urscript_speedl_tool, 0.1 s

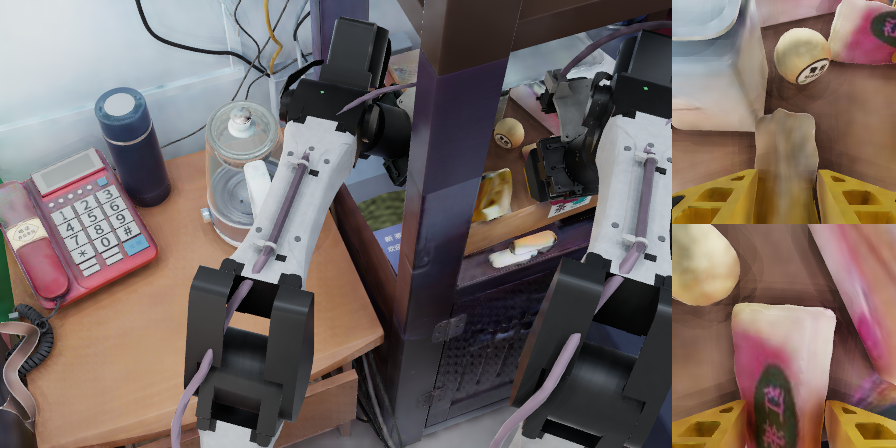R 261 723 546, -9 90 43, 98 0 20, 37. L 127 715 586, 72 62 31, 38 2 -93, 28. Camera 916, 0 83 55, 100 0 0

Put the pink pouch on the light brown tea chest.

speedl(in_tool([0.000, 0.000, 0.000, 0.00, 0.00, 0.00]), a=5) # right
rq_move(159) # right
speedl(in_tool([-0.002, 0.004, 0.007, 0.00, 0.00, 0.00]), a=5) # left
rq_move(186) # left
